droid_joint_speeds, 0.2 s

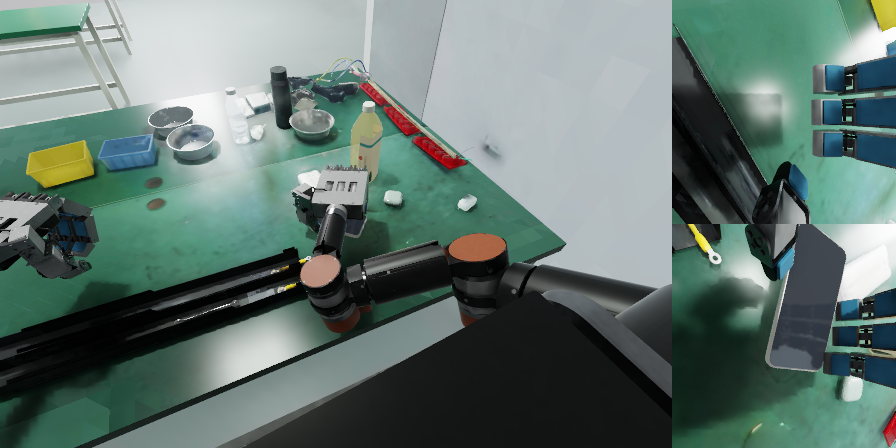R joints 150 -105 -6 52 -16 -106 -78, 616 -253 60, 2 -3 -100, -36 93 -4, 59, tips -99 -52 144, -117 -137 144, -87 -149 140, -51 -150 132. L joints -115 -83 -93 87 -62 -44 -129, 665 242 125, 0 -4 -100, 100 -3 0, 16, tips -100 71 132, -89 99 125, -62 112 121, -35 125 114. Torso joints 431. Base. Head -26 47. Camera 123 -27 616, 61 -30 -73, -44 -90 0

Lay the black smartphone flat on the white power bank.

[0.10, 0.24, -0.02, 0.09, -0.03, 0.48, -0.01, 0.60, 0.000, 0.000, 0.000, 0.000, 0.000, 0.000, 0.000, 0.000, 0.000, 0.000, 0.000, 0.000, 0.00, 0.00, 0.00, 0.00, 0.00, 0.00, 0.00, 0.88, 0.000, 0.000, 0.000, 0.000, 0.000, 0.000, 0.000, 0.000, 0.000, 0.000, 0.000, 0.000, 0.000, 0.000, 0.000, 0.00, 0.00, 0.00]
